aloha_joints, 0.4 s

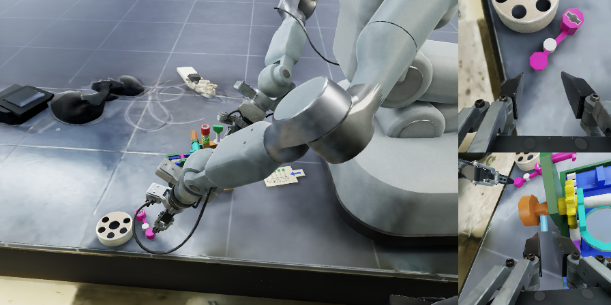R joints -41 58 -49 98 75 -2 39, 390 51 134, 58 41 -70, 25 -91 -33, 16. L joints 9 -49 73 -69 -89 14 -14, 555 224 57, 48 -17 -86, -34 -94 -1, 43. Camera 368 863 873, -1 -76 -65, -100 2 0
[0.151, -0.860, 1.280, -1.199, -1.545, 0.239, -0.250, 0.43, -0.719, 1.017, -0.849, 1.717, 1.317, -0.034, 0.686, 0.16]

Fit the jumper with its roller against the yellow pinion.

[0.163, -0.896, 1.260, -1.149, -1.587, 0.252, -0.271, 0.42, -0.719, 1.017, -0.849, 1.717, 1.317, -0.034, 0.686, 0.15]
